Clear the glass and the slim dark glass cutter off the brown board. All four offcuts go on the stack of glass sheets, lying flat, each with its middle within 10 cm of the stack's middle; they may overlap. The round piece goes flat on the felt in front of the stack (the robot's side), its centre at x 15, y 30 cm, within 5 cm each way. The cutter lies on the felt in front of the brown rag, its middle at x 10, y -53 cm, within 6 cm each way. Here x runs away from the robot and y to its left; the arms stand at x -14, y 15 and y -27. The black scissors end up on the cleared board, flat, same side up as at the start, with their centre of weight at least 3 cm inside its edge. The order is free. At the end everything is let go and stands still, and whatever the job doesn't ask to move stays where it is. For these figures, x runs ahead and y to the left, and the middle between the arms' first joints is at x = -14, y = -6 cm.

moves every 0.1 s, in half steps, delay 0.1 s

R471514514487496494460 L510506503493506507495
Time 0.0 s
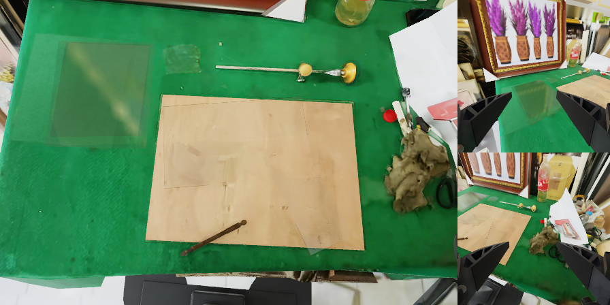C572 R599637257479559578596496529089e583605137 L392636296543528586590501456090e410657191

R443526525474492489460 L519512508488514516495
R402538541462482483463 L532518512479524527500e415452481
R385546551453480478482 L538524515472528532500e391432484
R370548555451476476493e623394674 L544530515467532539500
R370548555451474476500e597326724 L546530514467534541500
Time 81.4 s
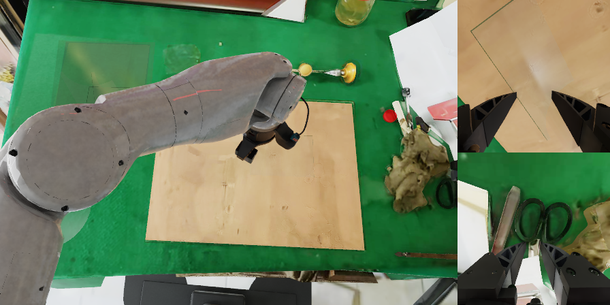C572 R630689293500600500400500506021e580578251 L515688310500600500447500415070e456588270

R500498500500500500483 L500502500500500500460
R500498500500500500483 L500500500500500500460
R500500500500500500483 L500502500500500500460
R500498486498500498490 L500488500
R498498472 L500474500
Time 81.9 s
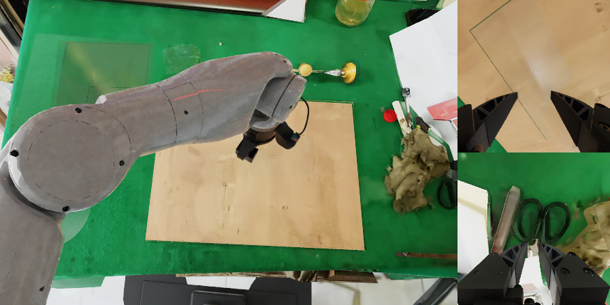C572 R630689293500600500400500506018e580577251 L515688310500600500447500415068e456587270

R499496460494500501490 L496448502
R500494456492500501490 L492430503
R502488449488500500490 L448446519502484500490
R501484445484500500490 L405468530502470500490
R500468456490500499490 L372486538500462500490e384494511
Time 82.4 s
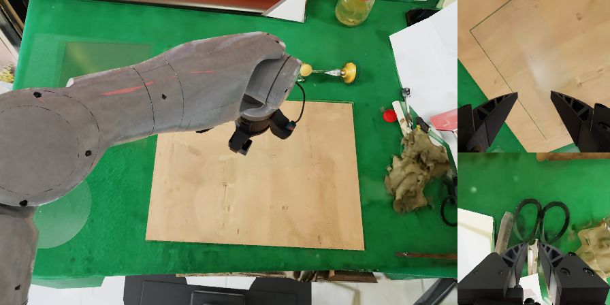C572 R629688282499600494400499506018e579571249 L508677312500600500454500411068e449580270

R501454464 L362492538500460498490e379506503
R489424477512500498490 L363498534498460496490
R474404485522500497490 L363498535500460498490
R425434499514502498490 L362498538502460500490
R385472513 L359498536500460500490
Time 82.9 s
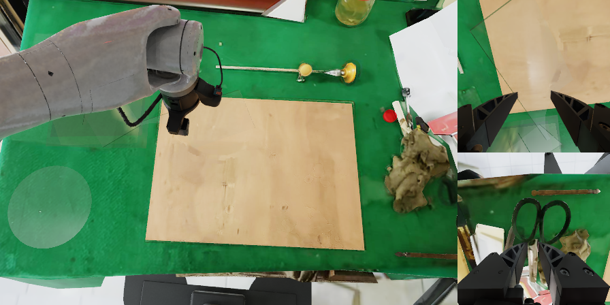C572 R625673276501600500400501506017e574555243 L473676322500600500487500401068e423579269

R358494522 L359496536500460500490e420522476
R356496524 L360496538500458500490e426526475
R354498523e431468499 L363500535499458496490
R356498522e431474497 L361500536500458498490
R354500523 L367504535500458500490
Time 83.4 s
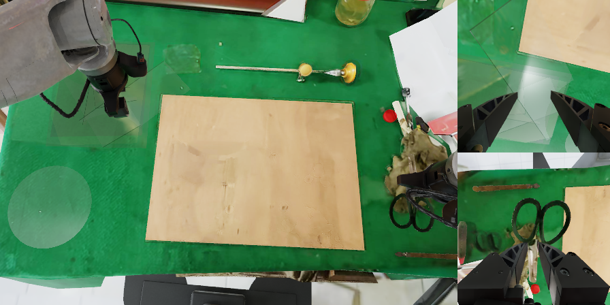C572 R590671281500600500400500508017e556544243 L437675331500600500524500403068e406583264

R354500523 L377510532500460500490
R361502520 L426536518500478500490
R368506521500498500490 L465558507500494500490
R409532514 L494552497e502540504
R448556507 L502530500e502528502
